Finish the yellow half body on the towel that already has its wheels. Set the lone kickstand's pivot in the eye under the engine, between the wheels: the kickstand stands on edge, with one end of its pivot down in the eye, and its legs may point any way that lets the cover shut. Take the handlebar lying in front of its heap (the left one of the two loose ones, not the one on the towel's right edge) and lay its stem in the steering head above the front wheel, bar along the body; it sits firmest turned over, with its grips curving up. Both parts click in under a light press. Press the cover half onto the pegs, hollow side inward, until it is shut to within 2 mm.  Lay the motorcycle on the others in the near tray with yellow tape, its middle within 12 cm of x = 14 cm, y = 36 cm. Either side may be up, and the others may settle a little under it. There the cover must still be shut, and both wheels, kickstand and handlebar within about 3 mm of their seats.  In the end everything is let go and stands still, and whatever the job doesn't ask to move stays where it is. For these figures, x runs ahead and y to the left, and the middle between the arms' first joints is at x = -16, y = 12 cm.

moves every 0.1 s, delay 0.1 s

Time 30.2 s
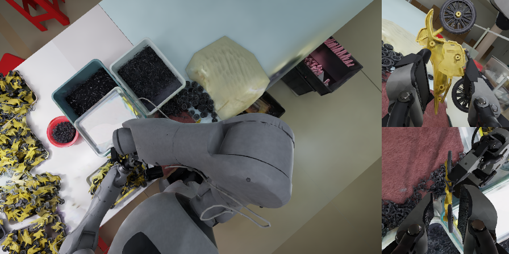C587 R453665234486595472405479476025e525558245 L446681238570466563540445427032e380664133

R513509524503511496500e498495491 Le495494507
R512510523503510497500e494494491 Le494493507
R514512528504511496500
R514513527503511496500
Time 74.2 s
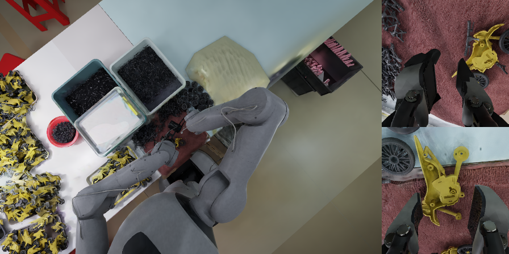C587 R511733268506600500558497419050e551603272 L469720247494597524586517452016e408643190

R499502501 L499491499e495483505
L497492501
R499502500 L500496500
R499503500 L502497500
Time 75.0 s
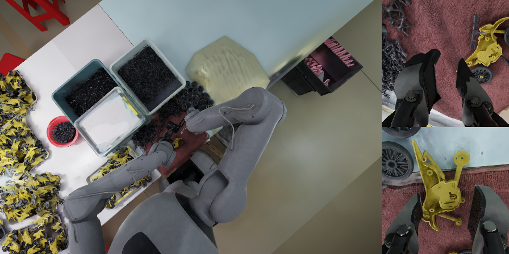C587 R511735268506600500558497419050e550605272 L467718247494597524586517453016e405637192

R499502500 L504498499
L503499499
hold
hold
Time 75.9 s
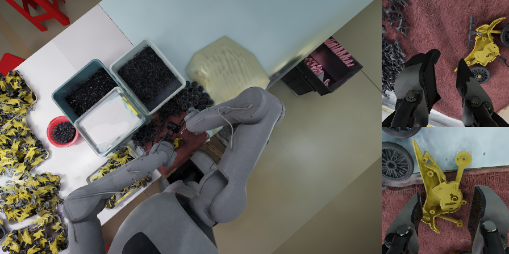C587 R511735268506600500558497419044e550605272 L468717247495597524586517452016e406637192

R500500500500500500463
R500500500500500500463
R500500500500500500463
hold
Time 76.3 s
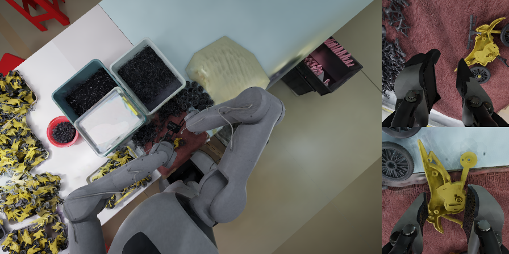C587 R511735268506600500558497419038e550604272 L468717247495597524586517452016e403637191

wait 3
R500491500 L495496496507501498500
R500481500 L490493491515503495500
R494473500500496500490 L485493487516505494500
R488470501500492500490 L485493486515505494500
R481469502501488501490 L487494487514504495500
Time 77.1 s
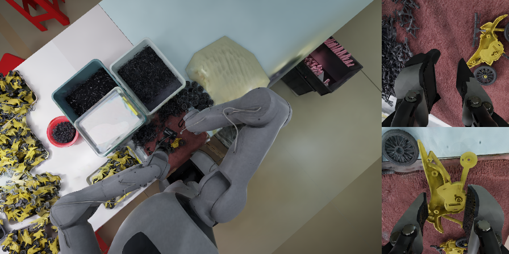C587 R509728268506600500561496421038e551600270 L465714244503590544585521452016e394638185

R478470501502486501490 L488495487513503495500
R481475501501488501490 L491497489509502496500e479513474
R480475501501487501490 L490497490509502496500e480514472
R478473501501486501490 L491495490511503495500
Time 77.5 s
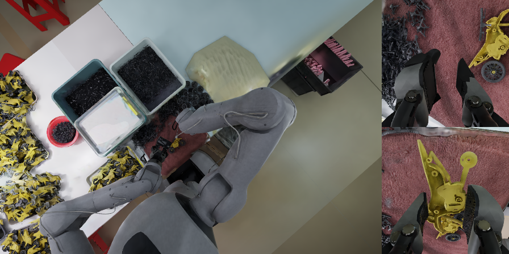C587 R502717268505600502574498433037e549592269 L461711241511580559584524452016e383641175

R480476500501488501490 L491497490509502496500
R481476501502487501490 L491498490509502496500
R479473500501485500490 L490496490512503496500e483512463
R480475501501488501490 L489498489509502497500e486512465
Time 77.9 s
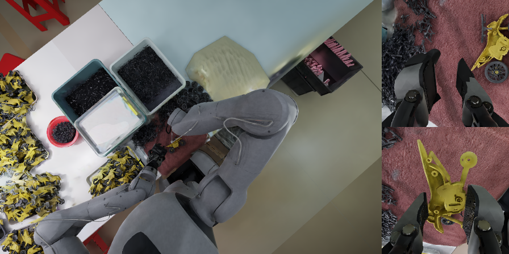C587 R494707268504600504586499449037e546586267 L458708238519567571584527452016e376643163

R489487501501471500490 L489498487510502495505
R497497500500452498490 L488494488515504494505
R500500497498448497490e489490498 L485497485514504494500
R501501497498446497490e474475493 L485496485514504494500
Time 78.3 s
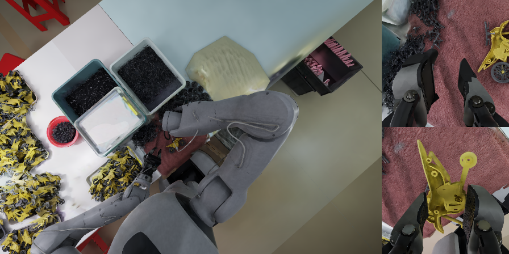C587 R489702268500600505600499503037e544583265 L454704234529547583583530454020e370647146

R506500500499441495490e466469489 L485496485515503495500e494505457
R507499501499439494490e465471488 L484497485515503495500e497506459
R508499502500439494490e466474487 L484497486514503494500
R507499503501442495490 L483496488515503494500
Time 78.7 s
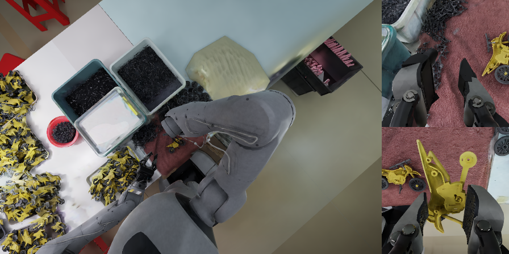C587 R488702268500600504572497569037e535575263 L450701229537526589583533456020e368648132

R506499502500447495490 L484496487515503495500
R504499501500448496490 L484497487515503495500
R503500502500448497490 L490500492518503518500
R502500501500448497490 L494505498521501542500
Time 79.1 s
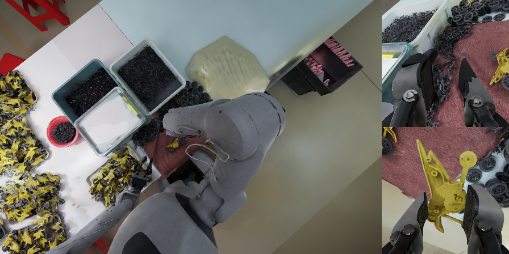C587 R489702268501600505497495600037e524569258 L445698224543503590581543460020e368649125

R489499494497464498490 L501500500523502548500e498497506
R475498487495480500490 L501500500523502549500e501501497
R465497487495483502490 L498500500525501552500
R466498486494483502490e479503499 L496499501528501556500
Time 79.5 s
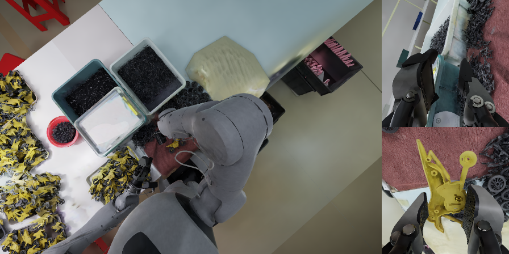C587 R481701264501600499447501585037e517568257 L445699224544504590529594482020e368648128

R466498486494483502490 L502498512520500538500
R467498486495483501490 L506497524511499518500e507513512
R479499492497490501490 L507497517503500503500e506510508
R482499493497492501490 L505500515
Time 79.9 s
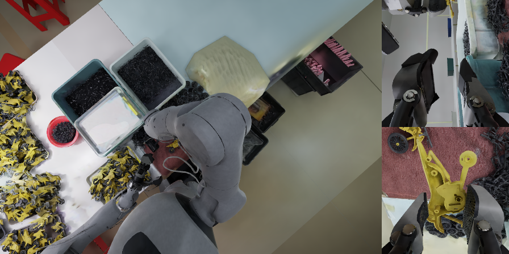C587 R469700259500600492431506572037e510570257 L447698230544502590497600499020e369651131

R480499491496490501490 L506503517
R478498491496489501490 L508500518
R488499495498494500490 L504500510
R489500496499496501490 L500500504
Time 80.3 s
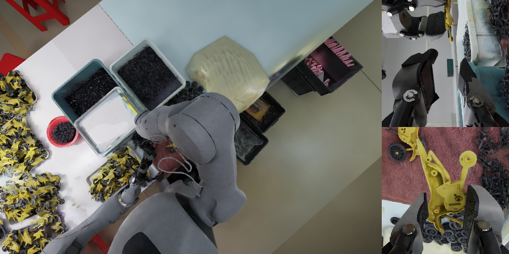C587 R463700256501599488422508562037e506572258 L450698235544502590498600499020e371653134

R489500495498495501490 L498501502
R489499495498495501490 L498501501
R491499496498496500490 L498500501
R493500496498497500490 L498500501
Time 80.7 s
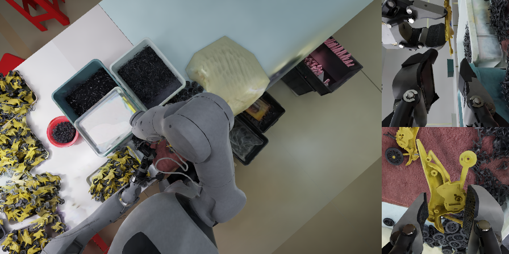C587 R459700255501599486418509557037e505573258 L450698235544502590497600499020e371653135

R493500497499497501490
R494500497499497501490
R494500497499497500490
R494500497499497500490
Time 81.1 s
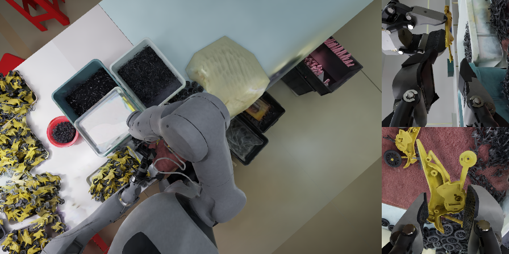C587 R457700253502599484416510553037e503574258 L449698235543502590497600499020e371653135

R496499498
hold
hold
hold
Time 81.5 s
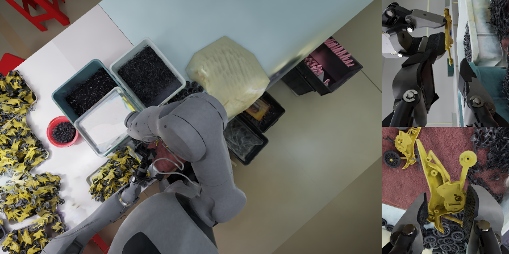C587 R456699253502599484415510551037e502574258 L449698235543503590497600499020e371653135

hold
L501502508500499501500
L502503514501499502500
L504500511
L504500508
L505501509500499501500
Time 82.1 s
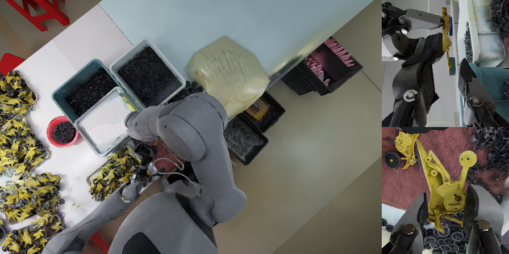C587 R456699253502599484415510551037e502574258 L449699239542503591495600499020e372654137

L504500507
L505499505
L504500505
L505500505
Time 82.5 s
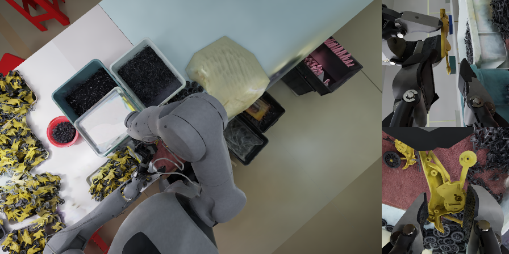C587 R456699253502599484415510551037e502574258 L450699242541503591494600499020e373655140

L505500506
L505500506
L504500506
L503500503
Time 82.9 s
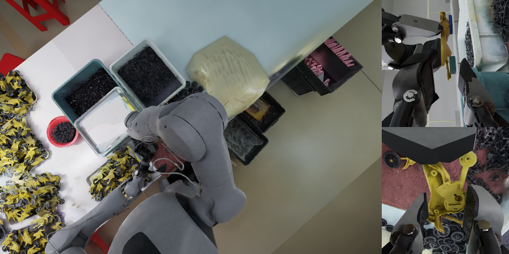C587 R456699253502599484415510551037e502574258 L451699244541503591494600499020e374656141

L503499501
L503500500500501499479
L502499500500501499479
L502499500500500500490
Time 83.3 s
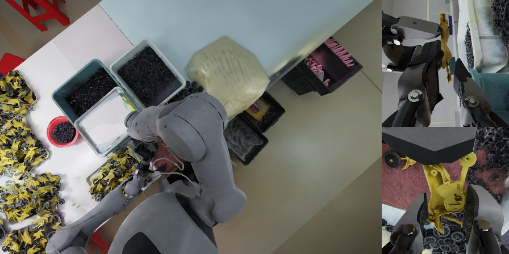C587 R456699253502599484415510551037e502574258 L452699245541503591494600499005e374656142

R500500500500500500465
R500500500500500500465
R500500500500500500465
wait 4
L500501500500501500524
L500501500500501500524
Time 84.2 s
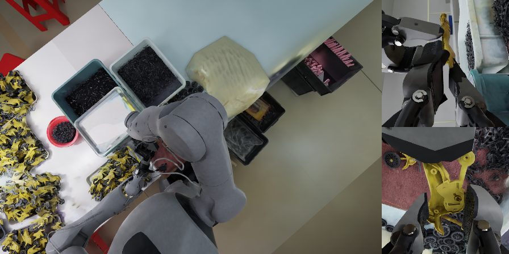C587 R456699253502599483415510551036e502574258 L452699245542503591494600499006e374656142

L500500500500500500518
hold
hold
hold
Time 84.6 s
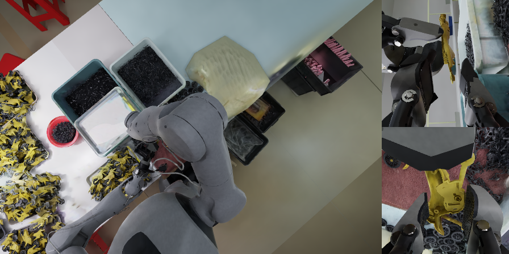C587 R456699253502599483415510551036e502574258 L452699245542503591494600499023e375657142

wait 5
L502501499503499499500
L503502499505499499500
L505505498505499500494
L504505499505498500494
L503504499
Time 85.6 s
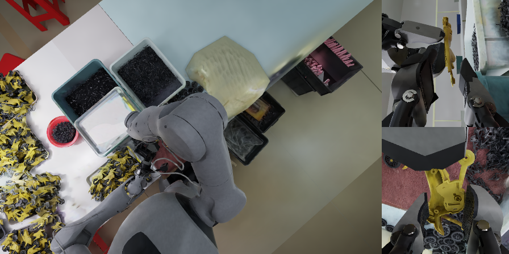C587 R456699253502599483415510551036e502574258 L453700245540495591495600508019e377659143

L501502499
hold
hold
L499500500500500500482
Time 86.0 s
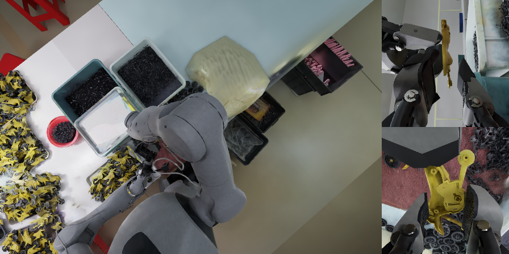C587 R456699253502599483415510551036e502574258 L454700244540495592495600508018e378660143

L499500500500500500482
L499500500500500500492
L499501500500500500495
L499501500500500500495
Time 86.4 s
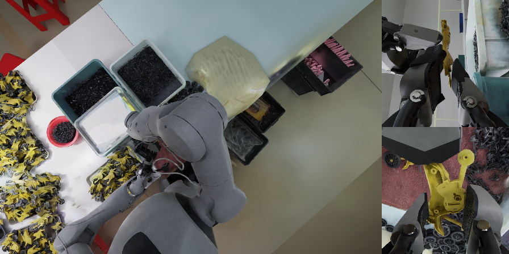C587 R456699253502599483415510551036e502574258 L454700244540495592495600508006e378660143

L499500500500500500495
R500501500500500500515
R500501500500500500515
R500500500500500500513
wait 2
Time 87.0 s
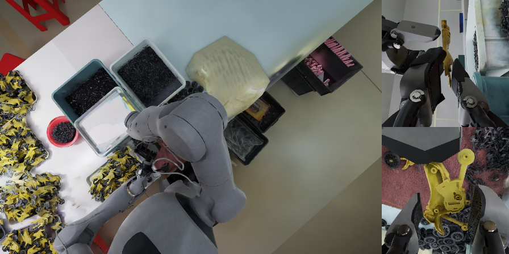C587 R456699253502599484415510551050e503574258 L454700244540495592495600508006e378660143

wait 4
R500493501
R500486502
R499481504
R499479504
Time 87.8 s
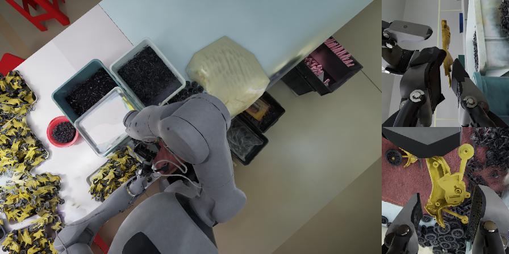C587 R456695253502599483415511551050e505571257 L454700244540495592495600508006e378660143

R498473505
R498469505
R498478505
R498491504 L500500500491501479495
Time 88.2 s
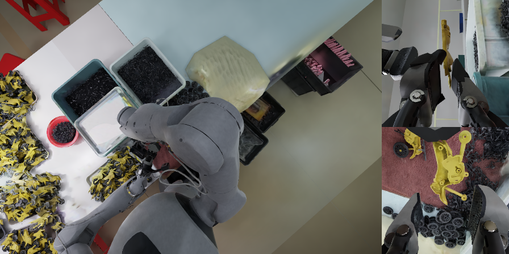C587 R456686255502599483415511551050e508567254 L454700244540495592495600508006e378660143

R499498501 L500500500482502459495
L499501500480502454495
L499501500479502454495e506511483
Re496497495 L499500501479502452495e509515476
